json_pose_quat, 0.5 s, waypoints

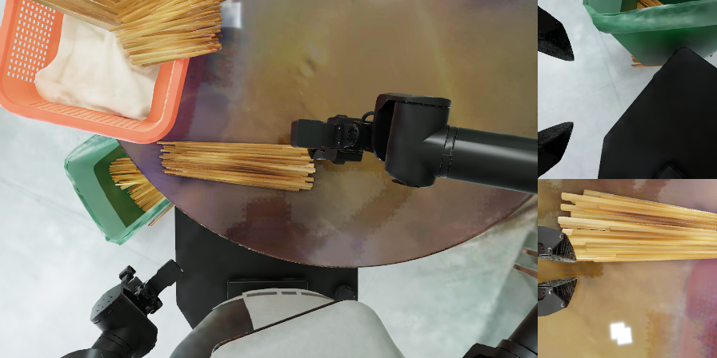R 333 -86 18, 2 33 -94, 100 -7 0, 19. L -35 335 -249, -3 10 -99, -78 -62 -4, 76. Camera 295 34 1040, -4 -3 -100, -1 -100 3
{"right": {"position": [0.333, -0.086, 0.018], "rotation": [0.115, -0.721, -0.672, -0.122], "gripper": 0.019}, "left": {"position": [-0.035, 0.335, -0.249], "rotation": [0.038, -0.900, 0.432, 0.037], "gripper": 0.076}}

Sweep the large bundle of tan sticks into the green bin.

{"right": {"position": [0.295, -0.126, 0.018], "rotation": [0.110, -0.723, -0.671, -0.123], "gripper": 0.020}, "left": {"rotation": [0.039, -0.901, 0.430, 0.032], "gripper": 0.077}}
